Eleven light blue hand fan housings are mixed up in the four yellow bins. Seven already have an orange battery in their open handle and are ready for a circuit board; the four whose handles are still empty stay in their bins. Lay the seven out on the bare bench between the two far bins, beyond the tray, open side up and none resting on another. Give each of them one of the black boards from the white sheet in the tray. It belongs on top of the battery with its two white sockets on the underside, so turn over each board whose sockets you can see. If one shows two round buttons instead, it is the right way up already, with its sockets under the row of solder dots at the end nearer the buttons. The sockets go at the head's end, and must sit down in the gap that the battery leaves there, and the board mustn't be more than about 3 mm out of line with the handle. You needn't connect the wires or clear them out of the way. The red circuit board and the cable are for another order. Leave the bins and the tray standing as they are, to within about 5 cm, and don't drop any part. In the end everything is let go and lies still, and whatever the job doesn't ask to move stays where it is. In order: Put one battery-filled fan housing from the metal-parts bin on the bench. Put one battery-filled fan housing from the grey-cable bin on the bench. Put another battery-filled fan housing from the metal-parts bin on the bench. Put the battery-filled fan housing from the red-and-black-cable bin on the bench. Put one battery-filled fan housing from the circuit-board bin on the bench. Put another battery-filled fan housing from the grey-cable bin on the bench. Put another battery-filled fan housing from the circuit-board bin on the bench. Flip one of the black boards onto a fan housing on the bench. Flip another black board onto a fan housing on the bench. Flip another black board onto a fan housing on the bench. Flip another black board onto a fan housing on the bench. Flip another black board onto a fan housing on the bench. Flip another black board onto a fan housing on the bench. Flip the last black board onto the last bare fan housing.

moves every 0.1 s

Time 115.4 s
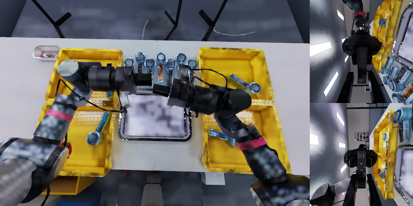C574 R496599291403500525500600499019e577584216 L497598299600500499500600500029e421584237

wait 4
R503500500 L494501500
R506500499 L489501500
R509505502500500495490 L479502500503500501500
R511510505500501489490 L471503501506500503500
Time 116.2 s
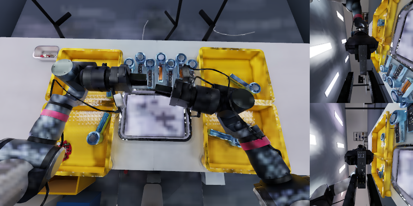C574 R499600292403505525505600498019e580583217 L491598299600502499498600503029e419584237

R506522517501502476490 L472507502517501509500
R500533526501502464490 L477510502528503514500
R497534528502501461490 L478512503535508518500
R498521519503500474490 L486507502522506512500
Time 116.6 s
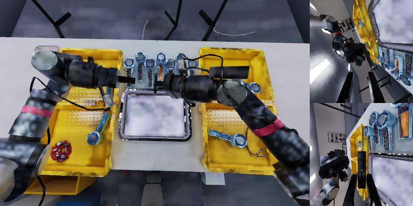C574 R499613302417549528550587497019e587576231 L481602300598522497481589542029e412580238

R498522520504499473490e487497532 L486506503523506513500
R501521517502501477490e484501523 L490507501518505510500
R497522525503501471490 L485508502522509513500
R500539532502501458490 L479513502534515519500
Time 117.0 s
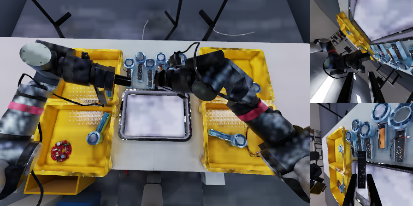C574 R501626311448579531583556497019e578575244 L475606301591542496474563573029e407578240

R494535536504499457490 L475512504537520522500
R496534533504500458490 L475513503536523523500
R496525524503500469490 L475513503534526523500
R496515515501499480490 L475513503532527523500
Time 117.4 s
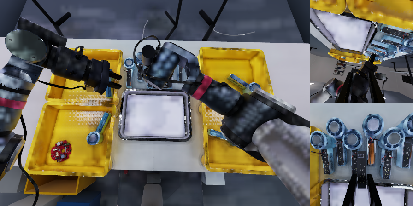C574 R499638323494594534600507499019e555571261 L464612303570571498494508599029e400572242

R501509508500500489490 L475513503530530523500
R499502503500500497490 L476513503528532523500
L476513503525534523500
L475513503523536523500
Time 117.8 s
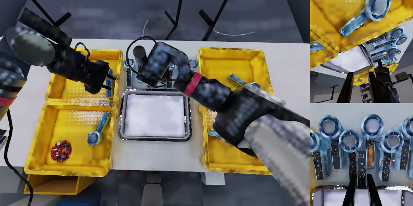C574 R499640324500594534600501498019e549570263 L453617304542590504546475585029e395565245

L475512504520538522500
L475512503517538522500
Re502495505 L475512504514539522500
Re503494506 L476513503511540522500e498492507
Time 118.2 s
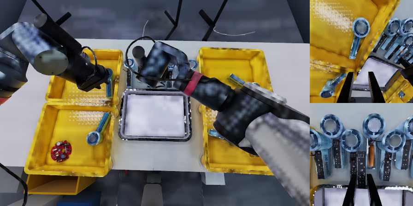C574 R499640324499594534600501499019e550569264 L443623306515598511591482536029e392560248

R503500501 L479510503507535519500e500495506
R502500500 L483509501504529515500
L489505502502518509500
L494503501500508505500
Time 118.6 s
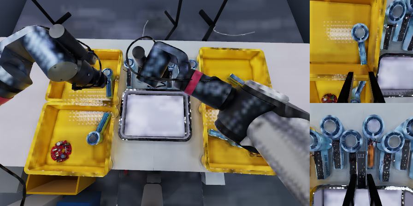C574 R499640324500594534600501499019e550568264 L437626306501599513600498500029e392558250

L497501501500503502500
hold
hold
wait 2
R503503503
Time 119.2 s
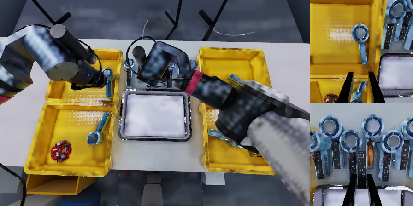C574 R499640324500594534600501499019e550568265 L436626307500599513600500499029e392558251

R505505505
R511510512
R514514518501500499490
R514514517
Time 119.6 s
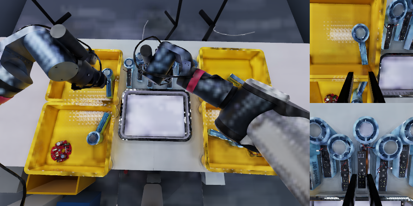C574 R505645329501594535600500498019e550568265 L436626307500599513600500499029e392558251

R510512513
R505507508
R502503504
R498500502
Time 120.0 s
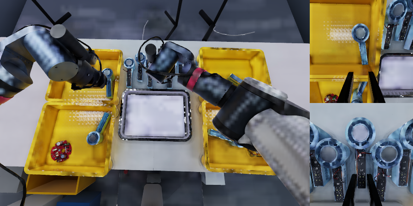C574 R507648332501594535600500497019e548567266 L436626307500599513600500499029e392558251

hold
hold
hold
hold
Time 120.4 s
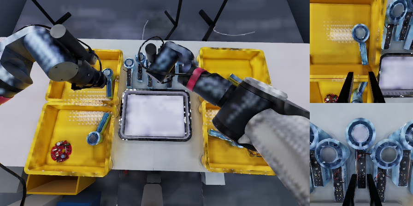C574 R507648332501594535600500498019e548567266 L436626307500599513600500499029e392558251

hold
hold
R499501500
R498501501
R498501501
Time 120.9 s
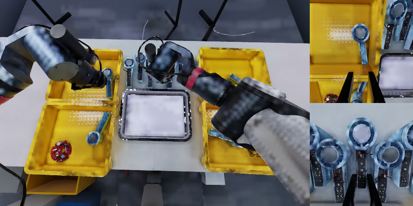C574 R506648333501594535600500498019e547567266 L436626307500599513600500499029e392558251

R499500501
R499501501
hold
hold
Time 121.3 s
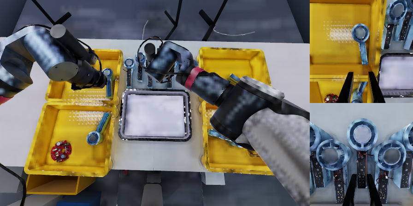C574 R506648333501594535600500498019e546567266 L436626307500599513600500499029e392558251

R500500500500500500514
R500500500500500500510
R500500500500500500506
hold
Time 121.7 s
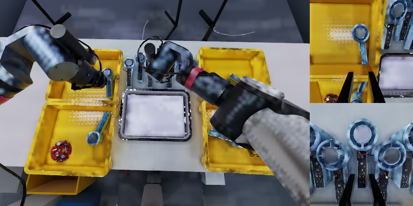C574 R506648333501594535600500498028e547566266 L436626307500599513600500499029e392558251

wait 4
R500496499
R500493498
R504487496e517496504
R509482494e523495504
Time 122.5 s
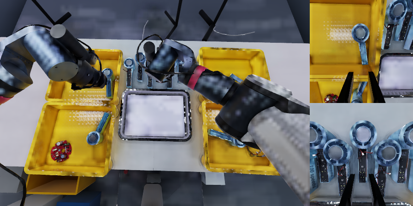C574 R506644332500594535600500499028e552566266 L436626307500599513600500499029e392558251

R524482490498500500500
R536486483496501500500
R554487477495501499500
R559484473494500500500
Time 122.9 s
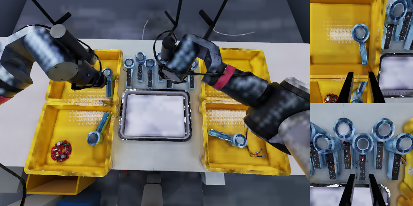C574 R522636324500596529600501499028e570564264 L436626307500599513600500499029e392558251

R564484472493500499500
R563484472493500500500
R562484472494501500500e549488472
R562484472494501499500e544486470
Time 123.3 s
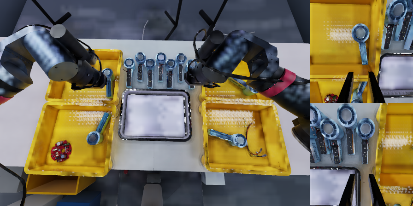C574 R547629312499598520600501499028e591559254 L436626307500599513600500499029e392558251

R549488476494500499500
R540490483496500499500
R522494490
R511498495
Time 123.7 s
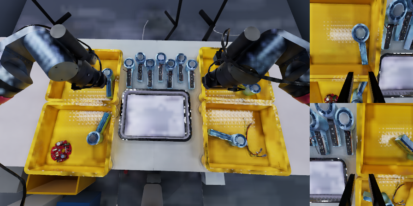C574 R561626306500599515600500499028e601554248 L436626307500599513600500499029e392558251

R502500497
R502500499
hold
hold
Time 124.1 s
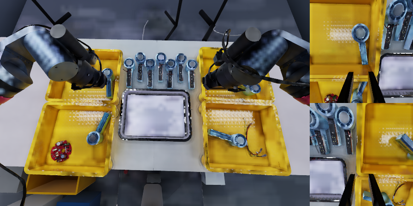C574 R561626305500599515600500499028e602553247 L436626307500599513600500499029e392558251

hold
hold
hold
hold
